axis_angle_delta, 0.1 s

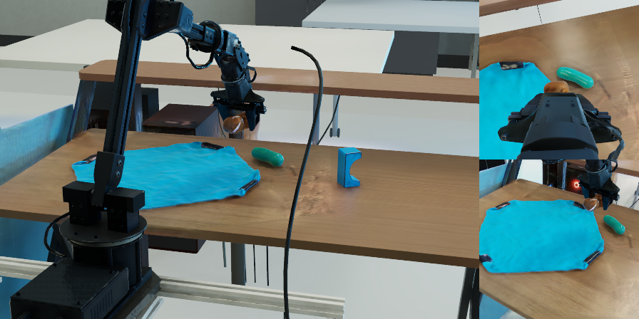R 451 -44 90, 41 -5 -91, -16 -99 -1, 36. Camera -774 -407 453, 91 27 -32, 29 -96 0

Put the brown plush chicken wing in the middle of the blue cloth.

position: -1.2 2.6 0.0; rotation: -0.14 -0.29 0.95 0.5; gripper: 1.5
